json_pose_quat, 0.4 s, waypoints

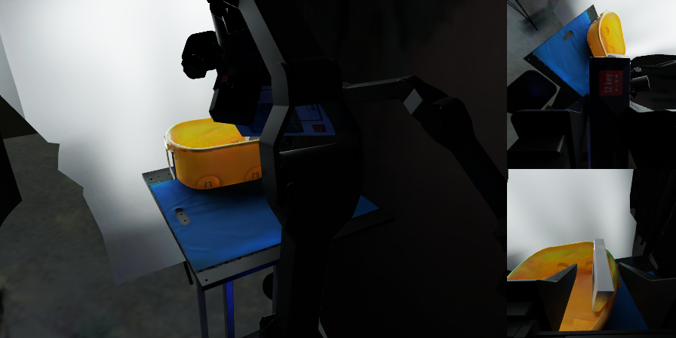R 651 -61 170, 88 15 -44, 3 -96 -27, 65. L 315 157 358, 51 -36 -78, 59 -52 62, 28. Camera -239 433 556, 78 -40 -48, -46 -89 0
{"right": {"position": [0.651, -0.061, 0.170], "rotation": [0.123, -0.847, 0.058, -0.514], "gripper": 0.065}, "left": {"position": [0.315, 0.157, 0.358], "rotation": [0.285, 0.857, 0.398, 0.162], "gripper": 0.028}}

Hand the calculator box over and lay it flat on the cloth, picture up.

{"right": {"position": [0.647, -0.066, 0.181], "rotation": [0.125, -0.845, 0.045, -0.518], "gripper": 0.067}, "left": {"position": [0.301, 0.155, 0.375], "rotation": [0.310, 0.861, 0.366, 0.167], "gripper": 0.000}}
